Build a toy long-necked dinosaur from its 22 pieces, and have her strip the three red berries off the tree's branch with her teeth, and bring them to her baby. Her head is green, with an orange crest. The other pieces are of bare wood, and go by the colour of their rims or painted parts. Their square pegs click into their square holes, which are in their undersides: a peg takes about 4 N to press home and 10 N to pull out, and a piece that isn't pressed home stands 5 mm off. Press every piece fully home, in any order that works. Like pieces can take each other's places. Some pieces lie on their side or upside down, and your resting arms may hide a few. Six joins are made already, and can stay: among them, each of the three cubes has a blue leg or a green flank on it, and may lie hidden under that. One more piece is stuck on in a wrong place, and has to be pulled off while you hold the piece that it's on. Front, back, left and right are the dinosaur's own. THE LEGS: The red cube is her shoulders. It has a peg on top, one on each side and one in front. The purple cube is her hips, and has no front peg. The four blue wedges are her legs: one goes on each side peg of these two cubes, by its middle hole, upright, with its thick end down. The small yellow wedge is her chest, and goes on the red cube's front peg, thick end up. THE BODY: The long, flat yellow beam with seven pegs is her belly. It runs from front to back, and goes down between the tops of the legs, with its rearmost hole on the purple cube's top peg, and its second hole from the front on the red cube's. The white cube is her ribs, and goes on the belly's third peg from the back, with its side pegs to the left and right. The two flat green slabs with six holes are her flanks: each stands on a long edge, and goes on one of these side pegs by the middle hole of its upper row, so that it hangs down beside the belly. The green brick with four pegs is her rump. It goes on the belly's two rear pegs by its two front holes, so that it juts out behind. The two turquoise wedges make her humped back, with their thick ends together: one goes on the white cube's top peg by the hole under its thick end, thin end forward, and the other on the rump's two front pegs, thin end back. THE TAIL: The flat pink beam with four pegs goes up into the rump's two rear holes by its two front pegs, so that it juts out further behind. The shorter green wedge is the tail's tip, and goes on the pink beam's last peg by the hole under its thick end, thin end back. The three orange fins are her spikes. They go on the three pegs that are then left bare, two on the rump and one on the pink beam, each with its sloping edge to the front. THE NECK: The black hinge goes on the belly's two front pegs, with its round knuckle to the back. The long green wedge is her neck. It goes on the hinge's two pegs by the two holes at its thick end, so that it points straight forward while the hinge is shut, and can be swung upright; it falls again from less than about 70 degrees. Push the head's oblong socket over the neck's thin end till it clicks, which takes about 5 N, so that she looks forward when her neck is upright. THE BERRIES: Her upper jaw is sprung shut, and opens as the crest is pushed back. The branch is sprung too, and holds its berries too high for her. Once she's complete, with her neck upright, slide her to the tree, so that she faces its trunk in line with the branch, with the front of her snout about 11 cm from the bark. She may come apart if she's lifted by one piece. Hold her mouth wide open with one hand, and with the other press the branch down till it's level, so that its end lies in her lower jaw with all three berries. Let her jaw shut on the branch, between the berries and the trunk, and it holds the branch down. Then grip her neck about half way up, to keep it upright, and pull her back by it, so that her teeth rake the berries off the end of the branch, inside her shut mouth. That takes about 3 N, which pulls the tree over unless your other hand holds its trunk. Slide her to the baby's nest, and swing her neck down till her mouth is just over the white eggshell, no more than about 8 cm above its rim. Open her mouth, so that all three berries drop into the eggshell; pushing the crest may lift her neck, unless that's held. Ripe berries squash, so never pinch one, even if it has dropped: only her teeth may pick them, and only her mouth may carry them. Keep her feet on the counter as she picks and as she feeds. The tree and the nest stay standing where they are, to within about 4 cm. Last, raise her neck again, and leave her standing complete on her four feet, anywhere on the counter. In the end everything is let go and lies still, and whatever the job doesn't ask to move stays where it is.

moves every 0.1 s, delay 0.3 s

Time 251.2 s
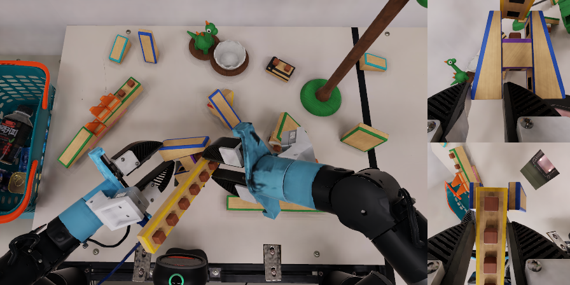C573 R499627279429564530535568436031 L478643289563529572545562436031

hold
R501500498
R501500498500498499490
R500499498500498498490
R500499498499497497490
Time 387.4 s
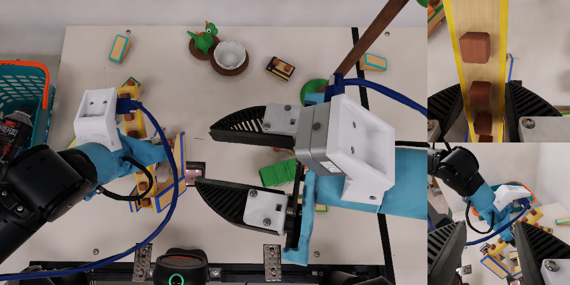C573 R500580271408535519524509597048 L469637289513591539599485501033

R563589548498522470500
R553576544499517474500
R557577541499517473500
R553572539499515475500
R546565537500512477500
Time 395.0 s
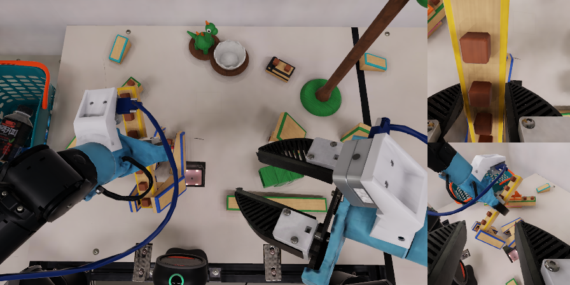C573 R511588267416543534545518588053 L469637289513591539599485501033

R528555542501507481500
R528555541501507481500
R528555541501507481500
R528555542501507481500
R528554542501507481500
R528554542501507481500
R528554541501507481500
R528554541501507481500
R528554542501507481500
R528554542501507481500
R500500500500500500500
hold
R505514509499501496500
R512538524499502487500
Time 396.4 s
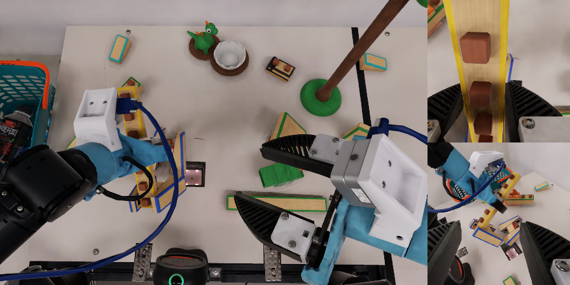C573 R511587267416542534545518588059 L469637289513591539599485501033

R516552533497504482500
R517555536497504481500
R517555536498504481500
R517556537498504481500
R517556537498504481500
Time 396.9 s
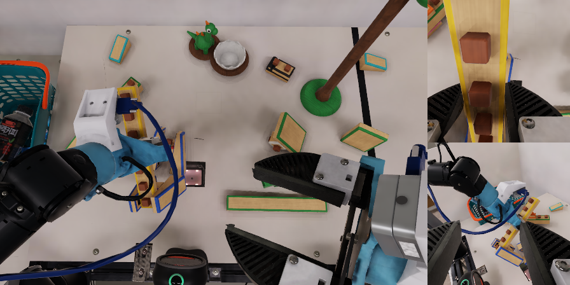C573 R507575258410529532539522589059 L469637289513591539599485501033

R519557537498505480500
R524562539496508478500
R533567542494513474500
R544573544492518471500
R556575547490524468500
R567574548489529467500
R578570548489533467500
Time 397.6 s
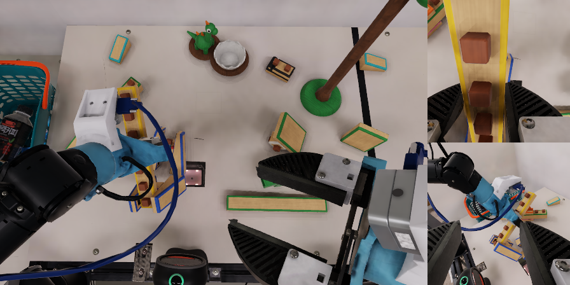C573 R511580261416538538549524584059 L469637289513591539599485501033

R588565547489537467500
R595559543490539468500
R599551538491540470500
R600544534492539471500
R597538529493537472500
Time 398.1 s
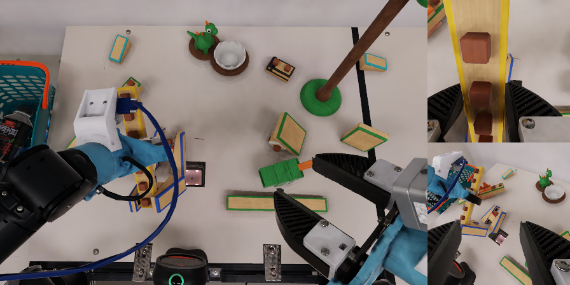C573 R529587267441554560579522558059 L469637289513591539599485501033

R590533525493533474500
R580530522493528475500
R565529520492519476500
R552531519491512477500
R543532518490508477500
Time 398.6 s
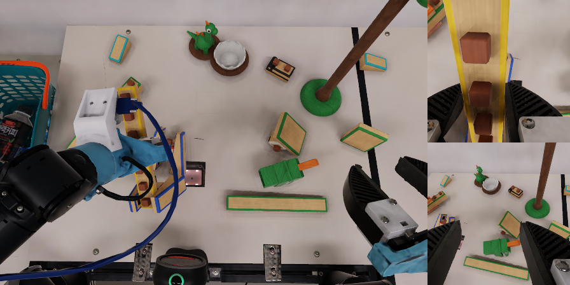C573 R551588270475557578597518518059 L469637289513591539599485501033

R539533518490505477500
R537533518489505478500
R537533519489505478500
R537534519489505478500
R537534519489505477500
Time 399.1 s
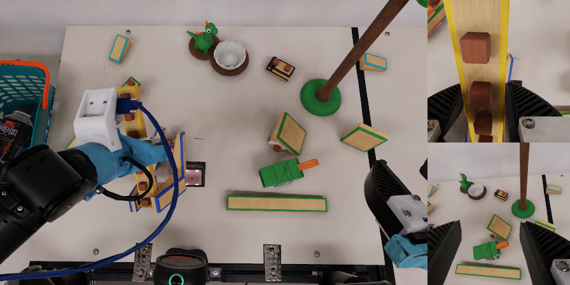C573 R555587270480556580598518511059 L469637289513591539599485501033

R538534519489505477500
R538534519489505477500
R538533519490505477500
R538533519490505477500
R537533519489504477500
R536533519489504477500
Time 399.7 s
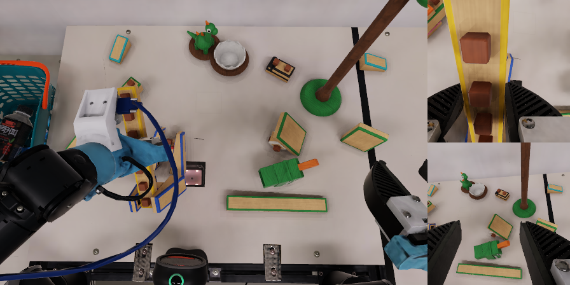C573 R555588270480556580598518511059 L469637289513591539599485501033

R536534519489504477500
R500500500500500500500
hold
R509510508497502495500
R524525519493504484500
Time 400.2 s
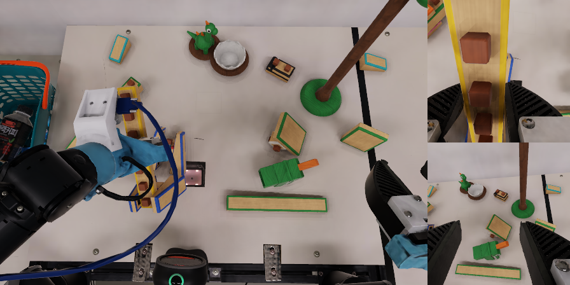C573 R554586269478554581597521512059 L469637289513591539599485501033

R531535528490507479500
R533536529491507478500
R534535530491508477500
R534536530492508477500
R534535530492508477500
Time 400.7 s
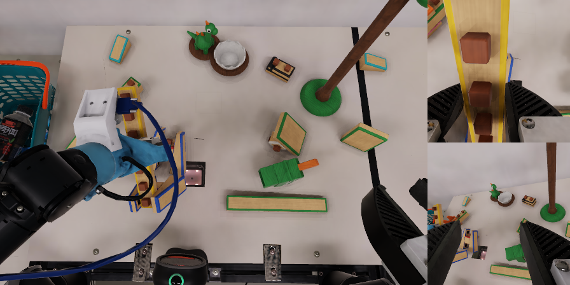C573 R547579262464545582591536520059 L469637289513591539599485501033

R533535530492507477500
R533535530492507476500
R534535530492507476500
R534535530492507476500
R533535530492508477500
R534535531492508477500
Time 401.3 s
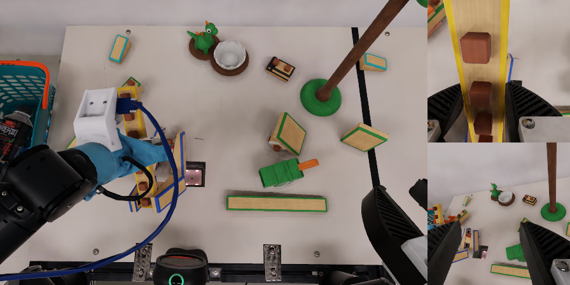C573 R547579262464545582591537520059 L469637289513591539599485501033

R534535531492508476500
R533535530492508476500
R533535530492507476500
R533535530492507476500
R532535530492507476500
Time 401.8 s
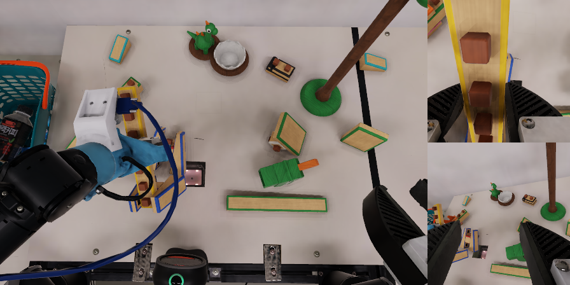C573 R548579262465545582591537519059 L469637289513591539599485501033

R533535530492508476500
R532535530492507476500
R532535530492507476500
R532535529492507477500
R532535529492507477500
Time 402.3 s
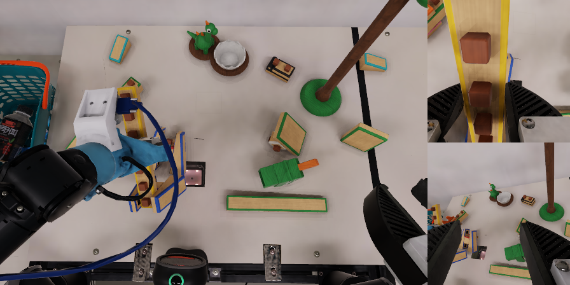C573 R548579262465545582591536519059 L469637289513591539599485501033

R532536529492506477500
R533536529492506477500
R533535530492507477500
R534535531492508476500
R533534531493508476500
